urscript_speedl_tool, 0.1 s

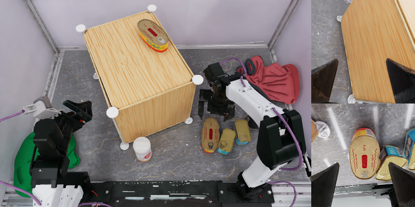R 207 864 433, 3 99 16, 99 0 -13, 84. L -289 707 395, -4 20 98, 82 -56 14, 84. Camera 961, -3 86 50, 100 3 0

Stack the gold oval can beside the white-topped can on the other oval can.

speedl(in_tool([-0.017, 0.005, 0.087, 0.02, -0.03, 0.05]), a=5) # right
rq_move(0) # right
speedl(in_tool([0.000, 0.000, 0.000, 0.00, 0.00, 0.00]), a=5) # left
rq_move(0) # left
